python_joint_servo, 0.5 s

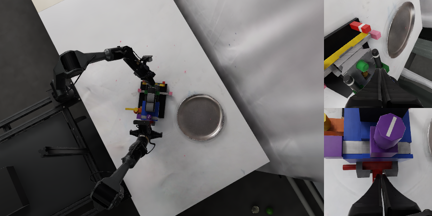R joints 30 96 -45 32 16 -57, 310 -86 85, 40 38 -83, 82 -56 15, 0. L joints -4 116 -77 -64 53 4, 435 106 130, 26 -72 -65, 40 -53 75, 0. Camera 310 -223 1442, 8 14 -99, 88 -48 0
right.servo_j([0.521, 1.668, -0.789, 0.557, 0.279, -0.997])
right.gripper.move(0.000)
left.servo_j([-0.065, 2.023, -1.343, -1.116, 0.918, 0.068])
left.gripper.move(0.000)

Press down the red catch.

right.servo_j([0.523, 1.675, -0.787, 0.536, 0.291, -0.979])
left.servo_j([-0.104, 2.009, -1.297, -1.145, 0.879, 0.110])
